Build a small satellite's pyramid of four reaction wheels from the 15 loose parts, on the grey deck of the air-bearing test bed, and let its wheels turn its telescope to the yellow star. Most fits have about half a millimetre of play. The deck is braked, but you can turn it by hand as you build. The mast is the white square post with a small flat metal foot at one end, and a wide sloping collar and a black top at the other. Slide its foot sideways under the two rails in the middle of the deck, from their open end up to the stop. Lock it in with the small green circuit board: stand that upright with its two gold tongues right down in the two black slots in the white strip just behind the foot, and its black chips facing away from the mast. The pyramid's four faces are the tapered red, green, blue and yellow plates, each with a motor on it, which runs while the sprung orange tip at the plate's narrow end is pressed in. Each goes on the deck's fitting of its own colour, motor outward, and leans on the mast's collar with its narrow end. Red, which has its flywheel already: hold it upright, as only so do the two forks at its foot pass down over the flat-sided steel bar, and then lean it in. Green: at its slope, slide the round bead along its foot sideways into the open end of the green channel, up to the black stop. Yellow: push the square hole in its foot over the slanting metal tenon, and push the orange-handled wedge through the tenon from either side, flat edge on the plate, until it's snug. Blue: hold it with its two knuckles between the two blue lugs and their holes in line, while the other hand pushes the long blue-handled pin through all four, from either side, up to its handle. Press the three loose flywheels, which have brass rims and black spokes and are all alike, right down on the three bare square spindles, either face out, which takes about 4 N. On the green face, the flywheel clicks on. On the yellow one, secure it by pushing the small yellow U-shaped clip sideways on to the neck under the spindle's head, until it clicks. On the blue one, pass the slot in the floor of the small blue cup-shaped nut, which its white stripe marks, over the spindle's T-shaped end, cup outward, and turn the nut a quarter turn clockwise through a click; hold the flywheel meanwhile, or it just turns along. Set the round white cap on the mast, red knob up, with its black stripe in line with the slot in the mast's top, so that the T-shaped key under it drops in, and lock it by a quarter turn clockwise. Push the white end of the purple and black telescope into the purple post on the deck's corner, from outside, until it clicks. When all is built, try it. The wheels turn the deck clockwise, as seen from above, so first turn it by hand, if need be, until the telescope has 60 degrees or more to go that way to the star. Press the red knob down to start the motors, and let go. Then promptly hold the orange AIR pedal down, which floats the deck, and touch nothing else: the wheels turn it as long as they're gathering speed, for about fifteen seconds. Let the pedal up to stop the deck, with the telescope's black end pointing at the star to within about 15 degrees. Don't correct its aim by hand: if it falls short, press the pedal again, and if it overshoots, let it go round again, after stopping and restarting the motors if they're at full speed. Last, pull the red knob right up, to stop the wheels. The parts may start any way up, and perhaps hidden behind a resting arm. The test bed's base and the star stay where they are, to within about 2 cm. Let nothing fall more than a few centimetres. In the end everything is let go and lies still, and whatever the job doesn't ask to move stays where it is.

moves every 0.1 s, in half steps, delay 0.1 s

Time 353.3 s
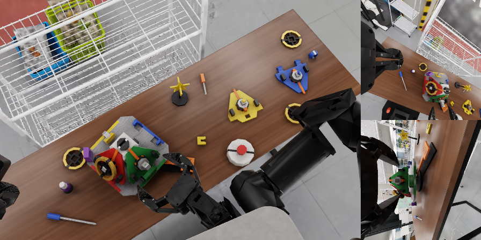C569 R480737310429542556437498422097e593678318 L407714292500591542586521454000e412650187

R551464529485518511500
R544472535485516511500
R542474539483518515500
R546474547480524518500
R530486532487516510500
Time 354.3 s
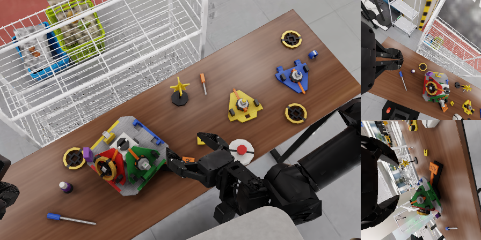C569 R501724328439543567421460454097e613672315 L407714292500591542586521454000e412650187

R536480549482526523500
R536482549482526523500
R538482550482526523500
R539480553484526524500
R541478553486526524500
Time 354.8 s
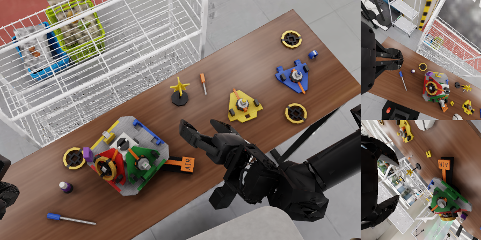C569 R510719341447543573424438481097e618671313 L407714292500591542586521454000e412650187

R539478553487524521500
R533482546489520517500
R525482538494514515500
R518488525496510509500
R518492520497508507500
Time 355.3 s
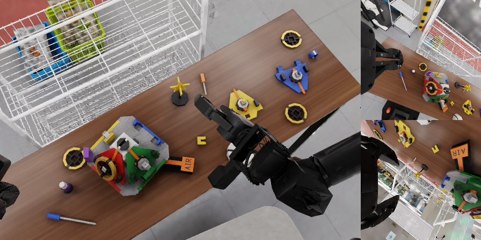C569 R518715352453542577433425501097e622669312 L407714292500591542586521454000e412650187

R516492519498506506500
R514492519498504504500
R511492515498504504500
R511492515498504504500
R509492515498504504500
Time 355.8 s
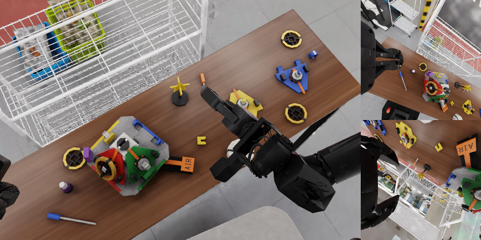C569 R521714356455543578436423506097e624667311 L407714292500591542586521454000e412650187

R509490515500504504500
R507490514
R505496509
R502496505
R501496503
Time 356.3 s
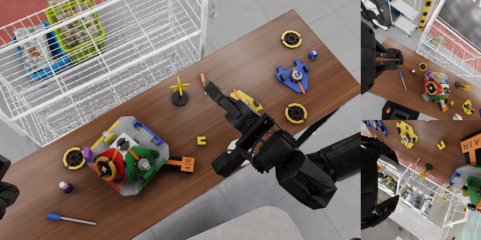C569 R523713358456542579438422507097e625666311 L407714292500591542586521454000e412650187

R501496503
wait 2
L501502503e500502504
L505508504497504503500e500504511
L508518507495508507500e499508517
L517528511493512506500e501514524
L524534514491516507500e500516532
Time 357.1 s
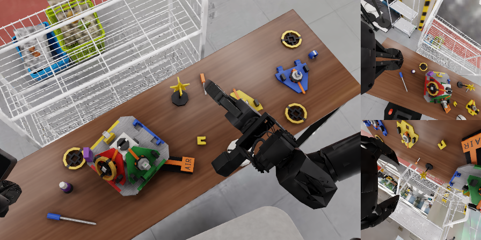C569 R523713359456542579438422507097e625666311 L408716293499591541584523451000e412652190

L532540517487520510500e501518539
L535542519487522512500e503520546
L539542520488524514500e505522550
L541542521486526518500e507522551
L547540523486528518500e510520556
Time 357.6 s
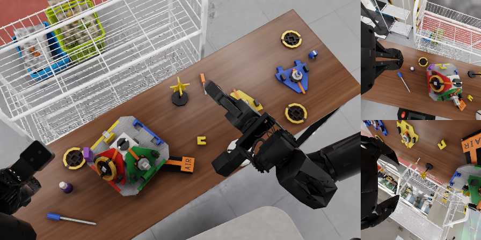C569 R523713359456542579438422507097e625666311 L416726299494595532570526433000e413657201

L549536522485528520500e513520557
L547530522486530523500e516518556
L552526521488530523500e516516556
L550520521490528524500e519514553
L553514519492528525500e520512551
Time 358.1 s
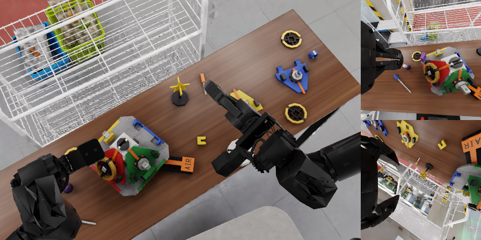C569 R523713359456542579438422507097e625666311 L428733306482595525543530415000e417661215

L550510516493526523500e520510547
L547508513493524521500e519508543
L540504512496522520500e519506538
L535502510497518518500e517504533
L527502507498514516500e515502528
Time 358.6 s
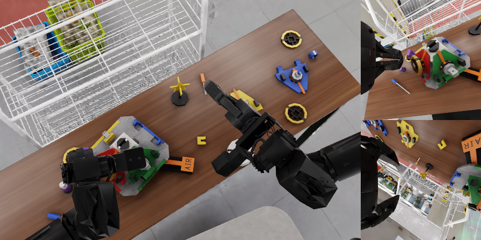C569 R523713359456542579438422507097e625666311 L440734310468591526517533407000e422664226

L520502504499510513500e509502519
L511502500500506506500e505500509
Le501500503
hold
hold
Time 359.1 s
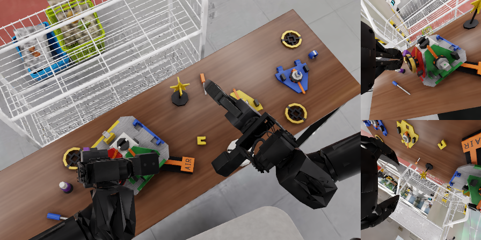C569 R523713359456542579438422507097e625666311 L444734311464589528509533406000e424664230

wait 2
L498508504
L495516507
L491518505
L495510502
L497510503
L494514504
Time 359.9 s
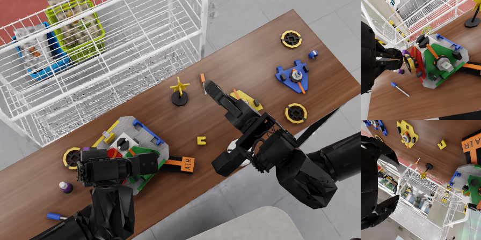C569 R523713359456542579438422507097e625666311 L443736312464589528509533406000e424665230

L494516504
L494514504e501498503
L497510501e500494504
L496502500
hold
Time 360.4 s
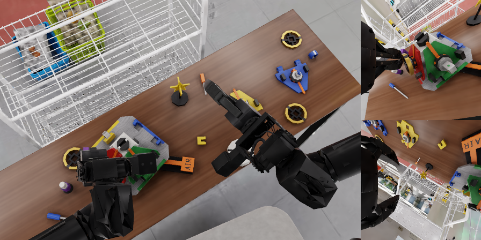C569 R523713359456542579438422507097e625666311 L442739313464589528509533406000e424666230

hold
hold
L498502506500502500500
L495502511500504500500
L492500519500512500500
L491500522500520500500
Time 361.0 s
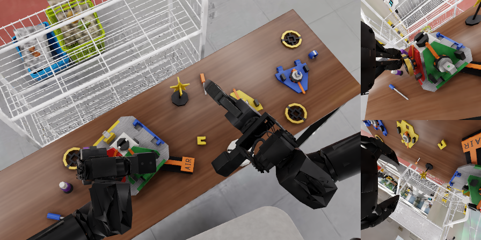C569 R523713359456542579438422507097e625666311 L442740314465589529505533406000e424665230

L491498527500526500500
L492498531502532501500
L494496536503534499500
L496496537503534499500
L497496538502534501500
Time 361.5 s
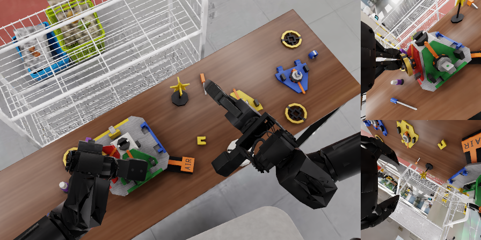C569 R523713359456542579438422507097e625666311 L442740321475589537480533408000e420662225

L498496536502534501500
L501496535502534501500
L503496534500534500500
L508496533501534498500
L510496534503536499500
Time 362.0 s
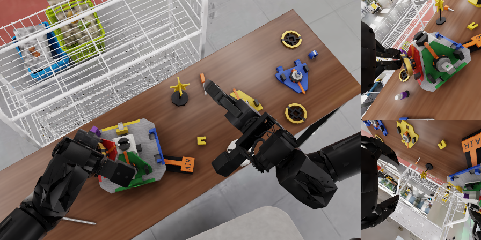C569 R523713359456542579438422507097e625666311 L443740330489589544452533419000e419657225

L512498533502536501500
L513498531500534500500
L516498530500534500500
L518498529502534501500
L521498528502534501500
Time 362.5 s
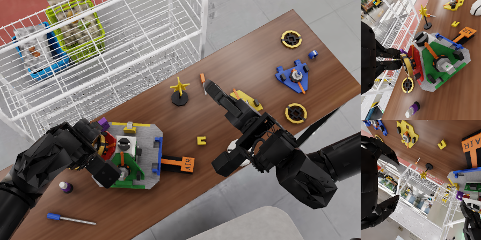C569 R523713359456542579438422507097e625666311 L447740337504589546428534439000e421653231

L522500526500536500500
L523500522500536500500
L524500521500534500500
L527500520498534499500
L525500517498532499500
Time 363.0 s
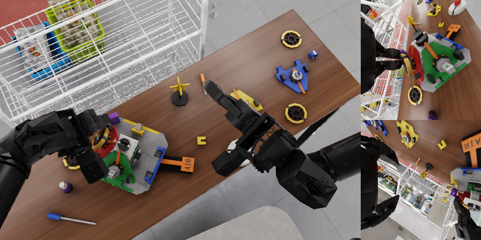C569 R523713359456542579438422507097e625666311 L453740343519589543413535466000e427649241

L516500509500520500500
L513500505500514500500
L517500507501518498500
L520500508501518498500
L516500504500514500500
